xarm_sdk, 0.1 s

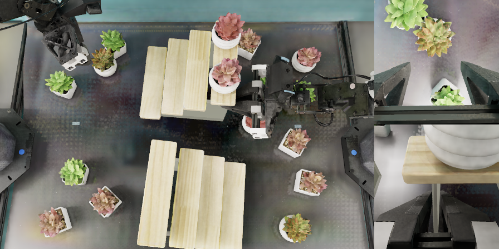R 97 -77 125, 7 92 -38, 100 -7 1, 7. L 224 247 121, 10 -30 -95, -91 -41 4, 60. Camera -166 21 811, 29 -2 -96, 1 -100 2
right.set_servo_cartesian([97.0, -77.2, 124.9, 179.2, -67.4, 86.7])
right.set_gripper_position(97)
left.set_servo_cartesian([224.4, 247.3, 120.7, 177.8, -18.0, -65.1])
left.set_gripper_position(831)

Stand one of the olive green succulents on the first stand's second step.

right.set_servo_cartesian([97.0, -76.9, 124.9, 179.2, -67.4, 86.7])
right.set_gripper_position(0)
left.set_servo_cartesian([230.2, 242.1, 117.3, 180.0, -18.8, -70.2])
left.set_gripper_position(850)
